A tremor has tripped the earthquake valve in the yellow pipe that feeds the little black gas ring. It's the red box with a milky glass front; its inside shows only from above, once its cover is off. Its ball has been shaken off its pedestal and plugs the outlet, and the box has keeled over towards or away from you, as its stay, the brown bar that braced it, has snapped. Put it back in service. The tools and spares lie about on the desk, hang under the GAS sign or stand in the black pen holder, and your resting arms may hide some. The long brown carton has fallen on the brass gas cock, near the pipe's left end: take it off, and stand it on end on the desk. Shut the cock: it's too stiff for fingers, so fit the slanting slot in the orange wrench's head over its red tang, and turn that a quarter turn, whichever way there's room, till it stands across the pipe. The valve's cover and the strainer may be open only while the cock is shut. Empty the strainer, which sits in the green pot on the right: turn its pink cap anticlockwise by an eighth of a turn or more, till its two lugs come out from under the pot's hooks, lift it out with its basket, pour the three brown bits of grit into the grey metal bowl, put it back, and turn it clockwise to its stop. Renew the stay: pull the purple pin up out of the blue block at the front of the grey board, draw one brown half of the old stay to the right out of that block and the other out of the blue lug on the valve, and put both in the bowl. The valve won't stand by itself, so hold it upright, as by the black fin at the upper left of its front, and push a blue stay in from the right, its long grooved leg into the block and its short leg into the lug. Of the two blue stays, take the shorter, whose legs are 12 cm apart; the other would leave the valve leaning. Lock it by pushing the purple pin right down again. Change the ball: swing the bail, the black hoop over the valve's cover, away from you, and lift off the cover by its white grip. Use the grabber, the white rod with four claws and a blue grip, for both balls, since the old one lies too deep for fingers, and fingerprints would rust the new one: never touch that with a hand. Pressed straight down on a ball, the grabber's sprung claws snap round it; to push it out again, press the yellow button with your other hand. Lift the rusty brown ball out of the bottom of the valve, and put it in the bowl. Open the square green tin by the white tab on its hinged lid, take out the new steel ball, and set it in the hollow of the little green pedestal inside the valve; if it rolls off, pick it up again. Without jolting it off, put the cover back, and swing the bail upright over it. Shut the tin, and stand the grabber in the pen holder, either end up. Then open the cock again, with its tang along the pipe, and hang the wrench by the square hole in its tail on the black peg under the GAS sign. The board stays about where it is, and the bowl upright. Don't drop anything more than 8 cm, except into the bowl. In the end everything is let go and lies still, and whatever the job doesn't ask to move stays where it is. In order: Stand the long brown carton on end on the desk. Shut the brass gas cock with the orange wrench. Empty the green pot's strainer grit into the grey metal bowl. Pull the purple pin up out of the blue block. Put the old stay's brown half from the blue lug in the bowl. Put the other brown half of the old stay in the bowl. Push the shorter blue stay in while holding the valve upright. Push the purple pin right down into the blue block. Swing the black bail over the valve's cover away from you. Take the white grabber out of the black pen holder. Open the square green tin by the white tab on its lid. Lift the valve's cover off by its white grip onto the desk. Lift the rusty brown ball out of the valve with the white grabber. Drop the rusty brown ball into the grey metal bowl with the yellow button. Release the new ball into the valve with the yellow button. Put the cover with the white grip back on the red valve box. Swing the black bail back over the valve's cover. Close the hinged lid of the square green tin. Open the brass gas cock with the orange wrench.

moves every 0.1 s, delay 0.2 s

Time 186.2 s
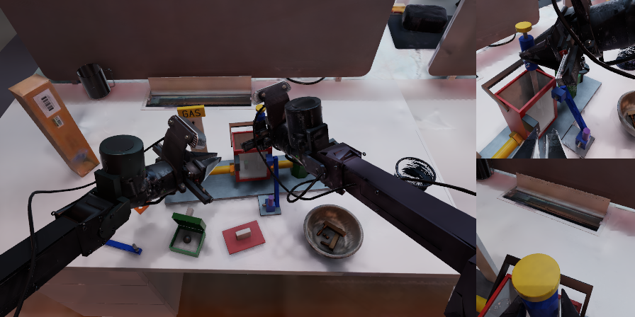C551 R506627379458537583589500546020 L485618346573529562565500424000

R501514501
R501512500
R501508500
R501506500
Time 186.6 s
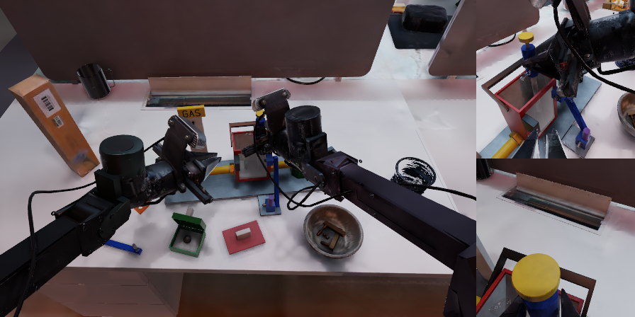C551 R506629379457535583589499546020 L485618346573529562565500424000

R501506500
R501497500497500498490
R501488499496500498490
R502468499496500498490
R502451498
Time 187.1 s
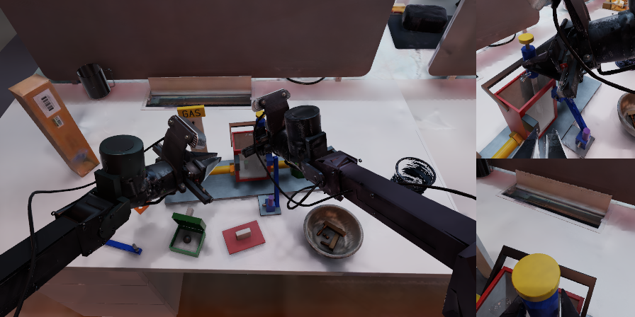C551 R506629379457537583589499546020 L485618346573529562565500424000

R501438497
R501435495499499499490
R508448480497492494490
R514467465495485488490
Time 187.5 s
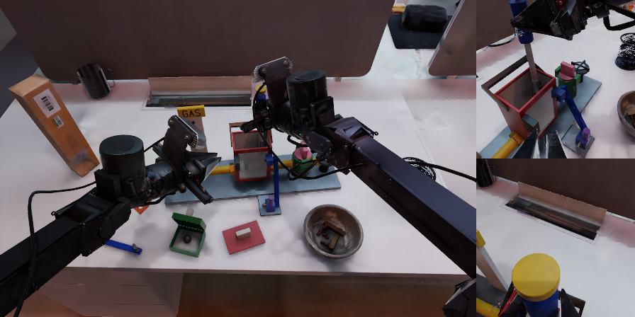C551 R506609380458538582589500546020 L485618346573529562565500424000

R521497451493479483490
R526511443495476482490
R525528444495476482490
R522539449495477483490
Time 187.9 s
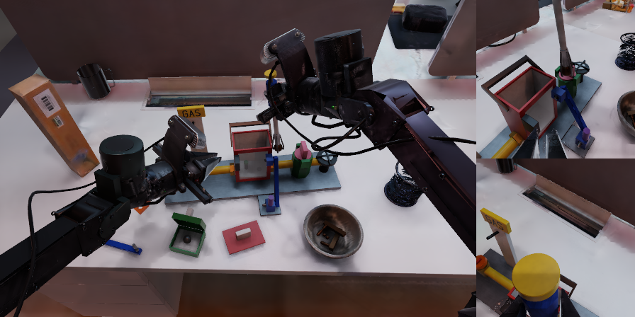C551 R513598364448550569576489564020 L485618346573529562565500424000

R520546454495480485490 L521500492501513498500
R519548457496481486490 L542499484503527496500
R517550461496483488490 L555498478503536494500
R516552464496484489490 L558497476504539494500
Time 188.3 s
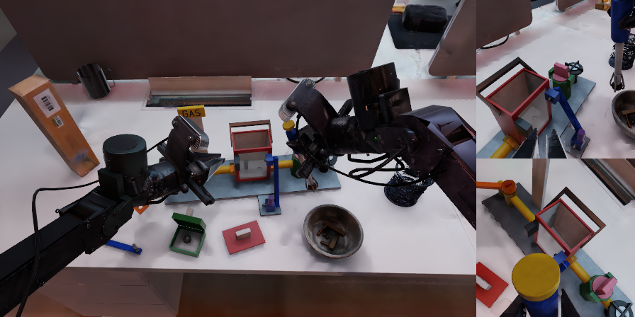C551 R522615346445566551554482582020 L491619344582528550553499415000

R511543472496488492490 L558498477504539494500
R508532480497491495490 L556499477503538494500
R503514489499494499490 L544499482503529495500
R500503495500497501490 L533499487502521497500
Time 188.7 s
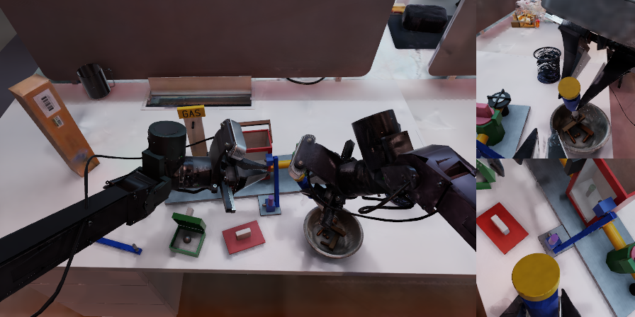C551 R526631335447575539541482590020 L511619337597520511512498401000

R498498497 L517499494501511499500
R498499497 L505500496500505500500
R498500497 L500500497
R498499497
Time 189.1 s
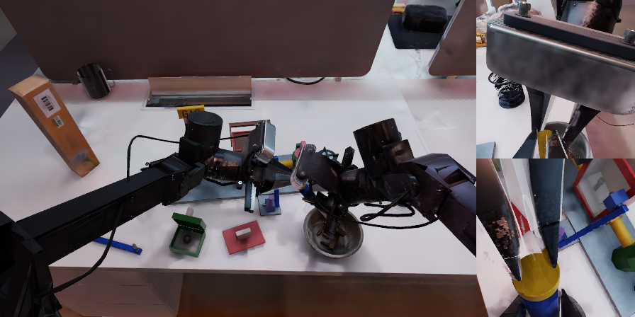C551 R527634334447575539538481590020 L522619332598516488488501401000

R499499497
R500500498
hold
hold
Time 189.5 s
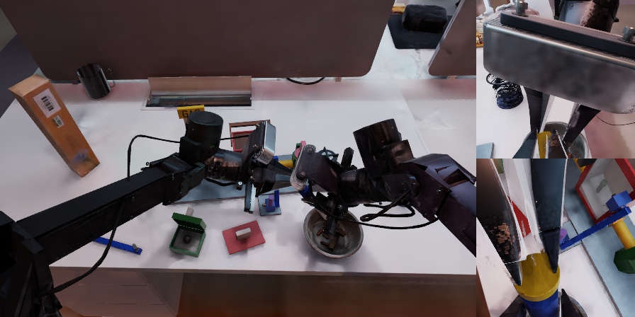C551 R527634334445575538537482591020 L522619332598516487487501401000

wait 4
L502503501
L505506502
L507510502500499499500
L508512501
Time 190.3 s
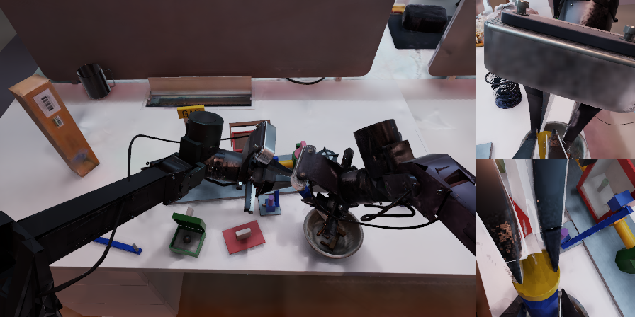C551 R527634333445575537537482591020 L522620332598517487486500401000

L507511502
L505510502
R498499500 L503509502
R498498500 L502508502498498502500
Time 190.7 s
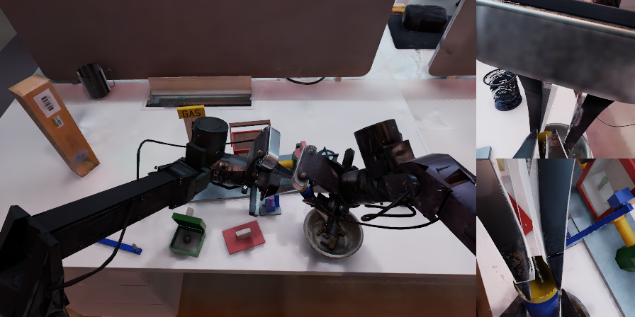C551 R527634333446576537538482591020 L525622332598514486486502401000

R497498500 L501507502498498502500
R498498500 L501507502498498502500
R498498500 L501507502498498502500
R498499500 L501507502498498502500
L501506502
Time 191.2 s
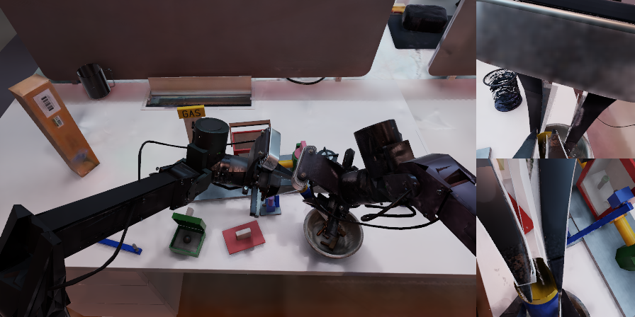C551 R527634333446576537538482591020 L525623332598515486486502401000

L500503501
L500502501
L500502500
hold
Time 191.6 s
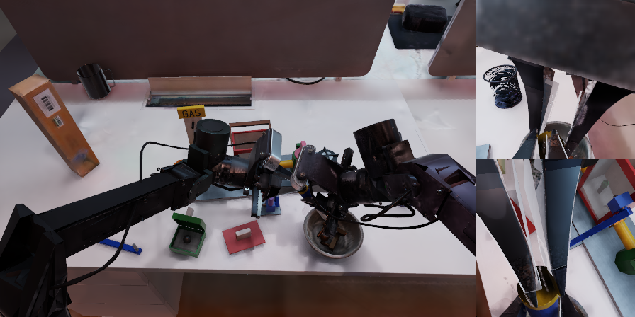C551 R526633333445575537537482591020 L525624332598515487487501401000

hold
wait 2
L484486503500498501500
L468472505499497501500
L448472514500491502500
